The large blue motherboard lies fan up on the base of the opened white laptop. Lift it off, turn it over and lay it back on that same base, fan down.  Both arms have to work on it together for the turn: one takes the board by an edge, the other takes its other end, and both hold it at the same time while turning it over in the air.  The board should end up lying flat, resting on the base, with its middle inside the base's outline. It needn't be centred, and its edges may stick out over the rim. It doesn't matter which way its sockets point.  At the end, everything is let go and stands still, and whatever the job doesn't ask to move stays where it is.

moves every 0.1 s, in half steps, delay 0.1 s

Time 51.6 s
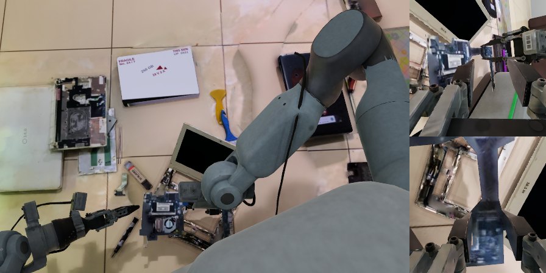C575 R503762273492600499490500599033e567642329 L456737267586540533544411492036e400651170

R502464533502462501490e451388522 L510500508496506488500
R501466537502460501490e445386515 L509500510498506489500e493514536
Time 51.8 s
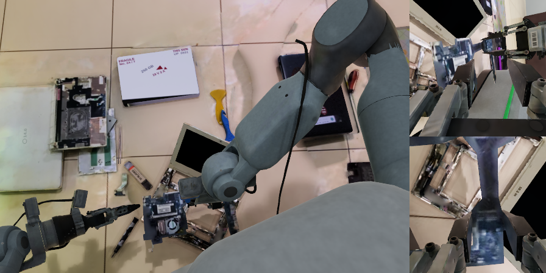C575 R503759276492600497476501597033e564632331 L457736268588536530540408492036e400653173

R501468541503462499490 L512500509498506489500e489508541
R503470542503462499490 L512500507496508488500
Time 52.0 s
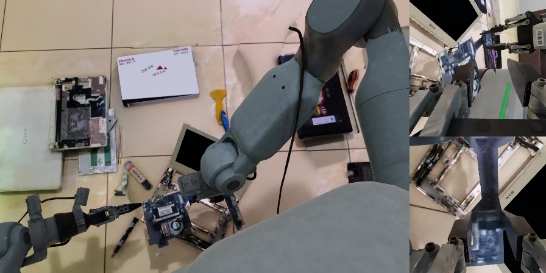C575 R503755280492600496462500593033e560622332 L458736268591532528535407492036e400655176

R500472539502462501490e457404494 L514500508496508488500
R500474543502464501490e447398486 L518500509496506488500
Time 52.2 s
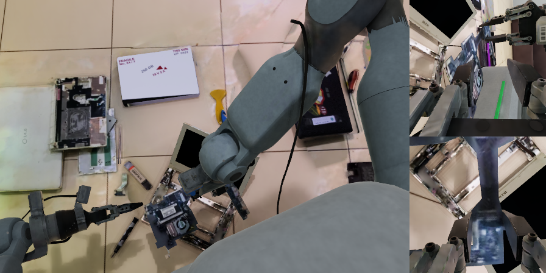C575 R503753282492600495450501587033e556613332 L460736269593528524531405493036e400657179

R501476548503462499490 L520502510496506488500e493510540
R502478550503462499490 L522502509496508488500e491508546
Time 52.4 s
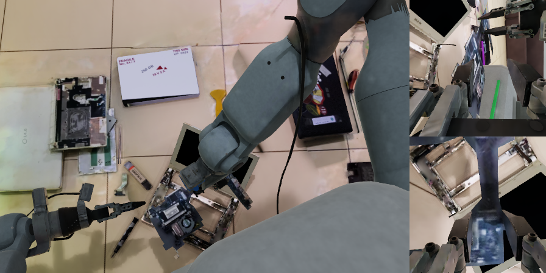C575 R503750287493600494438501578033e552604331 L462736269594524522526404494036e400659183

R499480547503464499490 L525502508495508490500
R501480548503464499490 L527504508495508490500
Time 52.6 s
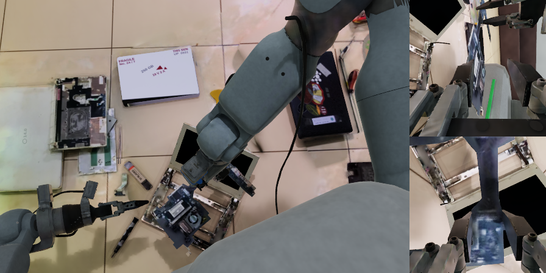C575 R503748291494600494428500569033e549598329 L464736270596520520522403495036e399660186

R499480547502462501490 L531504508496508488500
R500482549502464501490e514476497 L533504509496506488500e500514545
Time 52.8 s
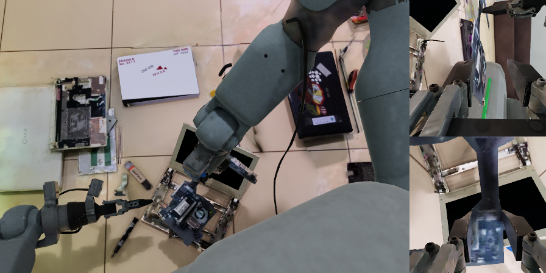C575 R503746295495600493418500558033e548594328 L467736271597516517517402495036e400662190

R500484549501464498490e526490504 L538506508496506488500e499512547
R495484545500466500490 L540506507496508488500
